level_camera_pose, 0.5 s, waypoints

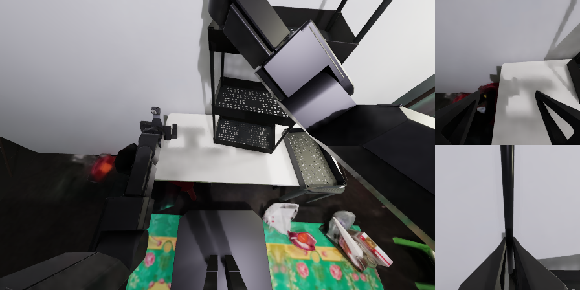R 42 52 570, 9 1 100, 96 27 -9, 11. L -251 509 396, -10 52 85, 99 16 2, 99. Base. Camera 685, 0 87 50, 100 0 0
R511513393509501600596527491011 L437627349490552585599516502099 B500500500

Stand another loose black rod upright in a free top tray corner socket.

R510513392508503600596528491000
